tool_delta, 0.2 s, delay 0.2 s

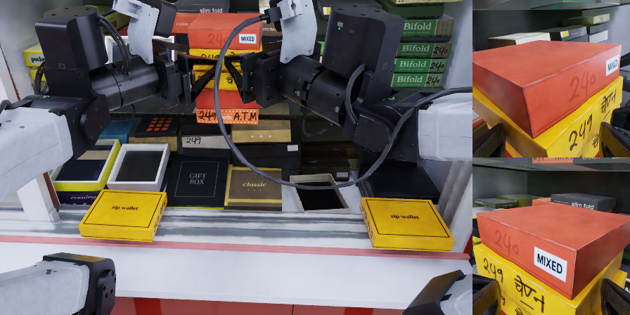R 21 159 538, -60 -6 80, 80 -8 59, 71. L -56 167 550, 75 -5 66, 66 6 -75, 66. Camera 504, 0 53 85, 100 0 0

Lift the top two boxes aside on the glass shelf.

R495499503501498500499 L501501499500500500499
